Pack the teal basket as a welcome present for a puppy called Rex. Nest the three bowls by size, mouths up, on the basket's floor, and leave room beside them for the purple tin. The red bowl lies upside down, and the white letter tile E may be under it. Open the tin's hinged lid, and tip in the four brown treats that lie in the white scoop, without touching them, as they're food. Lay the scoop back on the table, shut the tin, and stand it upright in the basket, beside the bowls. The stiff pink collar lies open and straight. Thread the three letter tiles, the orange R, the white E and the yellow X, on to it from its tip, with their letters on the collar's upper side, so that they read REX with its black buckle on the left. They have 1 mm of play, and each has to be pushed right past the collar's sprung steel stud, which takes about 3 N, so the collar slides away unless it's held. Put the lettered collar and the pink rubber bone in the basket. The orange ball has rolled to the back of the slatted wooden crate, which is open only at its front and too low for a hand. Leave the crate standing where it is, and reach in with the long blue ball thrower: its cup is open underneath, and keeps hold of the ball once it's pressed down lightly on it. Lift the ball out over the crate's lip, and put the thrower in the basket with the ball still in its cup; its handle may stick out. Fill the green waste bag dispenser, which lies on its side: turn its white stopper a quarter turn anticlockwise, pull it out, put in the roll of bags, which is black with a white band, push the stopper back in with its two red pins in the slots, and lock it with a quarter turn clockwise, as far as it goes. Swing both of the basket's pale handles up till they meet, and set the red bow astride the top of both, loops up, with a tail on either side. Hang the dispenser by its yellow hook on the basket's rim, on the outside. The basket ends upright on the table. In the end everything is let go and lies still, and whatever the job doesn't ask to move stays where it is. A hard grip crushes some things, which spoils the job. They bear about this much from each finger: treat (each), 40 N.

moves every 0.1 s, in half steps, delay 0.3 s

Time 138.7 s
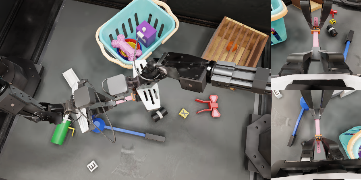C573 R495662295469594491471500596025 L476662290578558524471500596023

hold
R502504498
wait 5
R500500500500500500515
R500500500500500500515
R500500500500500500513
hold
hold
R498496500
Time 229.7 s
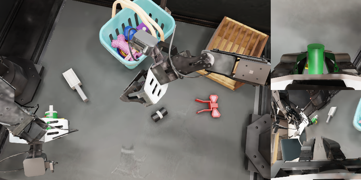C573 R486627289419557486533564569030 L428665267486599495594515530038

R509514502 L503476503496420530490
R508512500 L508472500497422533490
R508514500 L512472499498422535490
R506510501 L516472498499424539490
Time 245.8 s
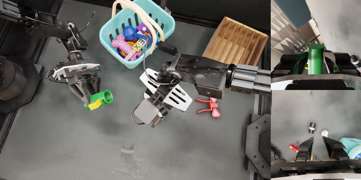C573 R516661288488599489427499569050 L465645285534527410453422458038

R505506495499510504500
R502496500
R500496502
R500496500
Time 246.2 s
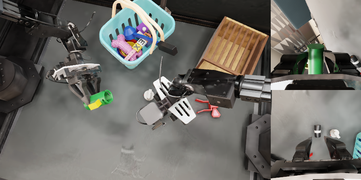C573 R519668285484598488440501580051 L465645285534527410453422458038

R500496500
hold
hold
hold
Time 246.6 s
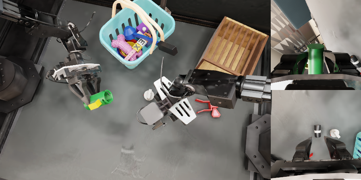C573 R519668285484598488441500580051 L465645285534527410453422458038

hold
R500516500
R500536498
R502544498
R502544498
R503542497
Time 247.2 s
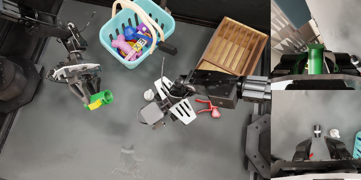C573 R519669285482598488442499581051 L465645285534527410453422458038

R503540497
R502530498
R502518498
R504512499
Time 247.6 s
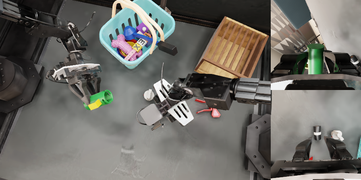C573 R519675285482598488442499581051 L465645285534527410453422458038

R503510497
R503510497
R503508497
R502504498
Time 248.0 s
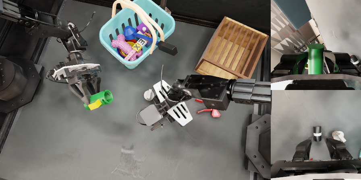C573 R519676285482598488442499581051 L465645285534527410453422458038

hold
R500500500500498498460
R502502500500498498460
R498498500500500500462
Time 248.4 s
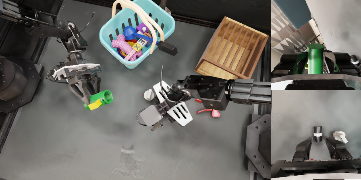C573 R519677285483598488441500581051 L465645285534527410453422458038

R497498503500500500473
R498498502500500500473
R497498503500500500473
hold
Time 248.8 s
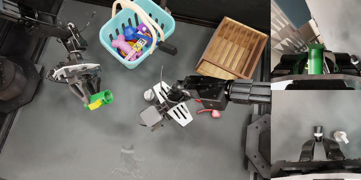C573 R520678285484598488441500581028 L465645285534527410453422458038

hold
hold
hold
hold
hold
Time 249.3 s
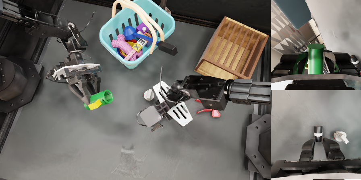C573 R519678285484598488441501581028 L465645285534527410453422458038

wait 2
R498472502
R498446502502498498490
R478416511523488485490
R455402520542476470490
R442392525559480470490
R440390532568490474490
R435388539577502485490
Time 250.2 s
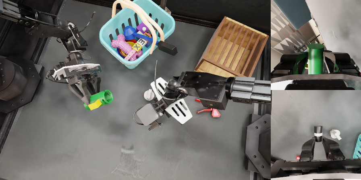C573 R516667287494600498436498577028 L465645285534527410453422458038

R433384538582508490490
R428378524585512504490
R423368511587516513490
R430388499572514519490
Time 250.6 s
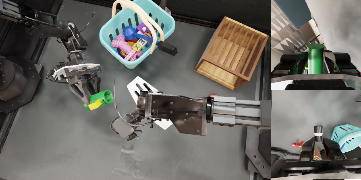C573 R505649293508591540434475571028 L465645285534527410453422458038

R441412493557512518490
R451454491534508515490
R459486489518504508490
R476494493508502506490
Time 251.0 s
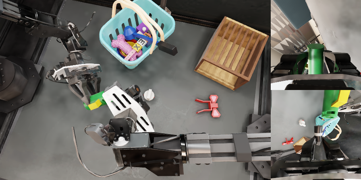C573 R493632293507566574442442557028 L465645285534527410453422458038

R487490497503502505490
R494484499503500505490
R498484500503500505490
R498484500
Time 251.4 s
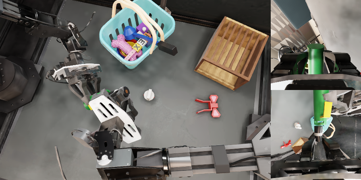C573 R488632292507562578444437555028 L465645285534527410453422458038

R498484500
R500486500
R500488498
R500490498
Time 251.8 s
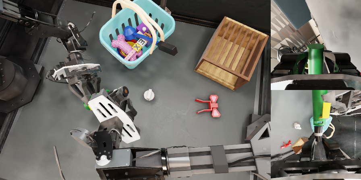C573 R488632292507561579445436554028 L465645285534527410453422458038

R502490500
R502492502
R500494502
hold
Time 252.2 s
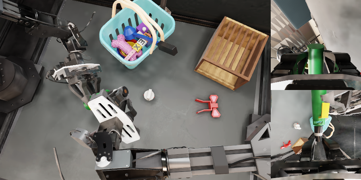C573 R488631292506561579445436554028 L465645285534527410453422458038

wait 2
R499502504498498500490
R500506510496496501490
R500508508
R504508507
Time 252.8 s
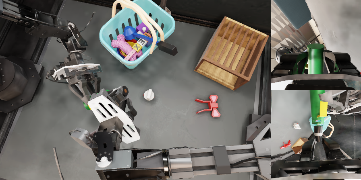C573 R487630292505561579446435554028 L465645285534527410453422458038

R506508509
R506506509
R506508509
R506508507
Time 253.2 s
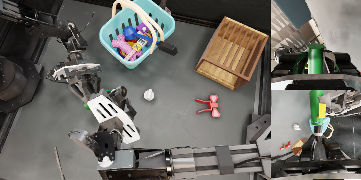C573 R487630291503562579446435553028 L465645285534527410453422458038

R504506507
R503504505
R501502504
hold
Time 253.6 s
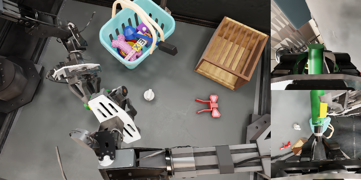C573 R487631292504562578445436554028 L465645285534527410453422458038

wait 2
L504496501502500498490
L509494504
L513490505503500495490
L516490507503500493490
L512492506
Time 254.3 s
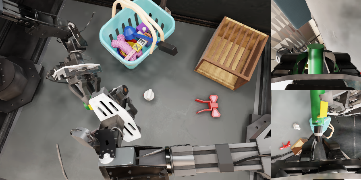C573 R488631292504562578445436554028 L465645285534527410453422458038

L509494504
L504496501
L504498501
L504496501
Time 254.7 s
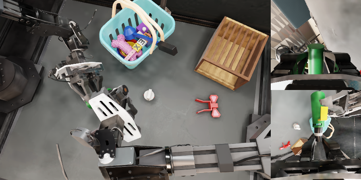C573 R488631292504562578445436554028 L467644286535527410451424458038

L504496501
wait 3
R487504499
R473510498500498498490
R465518498499498496490
R465524498499498496490
R477518499501498496490
R490512500
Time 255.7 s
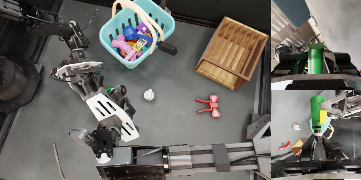C573 R485632292504562578444437553028 L467643286535527410450424458038

R496508501
R496506501
R498508500
R498506500
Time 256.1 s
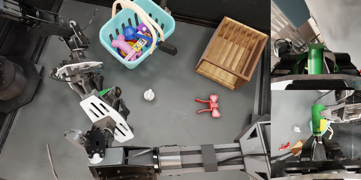C573 R483633292504562578442438553028 L467643286535527411451424457038

R498506500
R498508500
R498506500
R498506498
R498504498
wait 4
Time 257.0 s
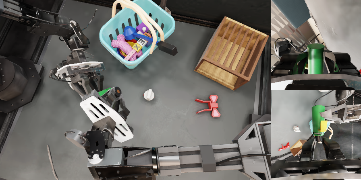C573 R483634292505562579442438552028 L467643286535527411451424457038

R500500500498502500514
R500500502500502500513
R500498502500500500511
hold
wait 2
